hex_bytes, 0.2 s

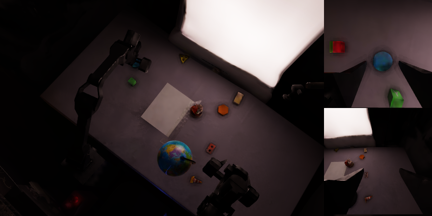R 256 1013 81, 50 64 58, 77 -1 -64, 86. L -129 1264 610, 14 95 29, 90 0 -43, 77. Camera 1297, 0 96 29, 100 0 0

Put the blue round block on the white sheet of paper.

8008008008008008000007F780D83380080080018F
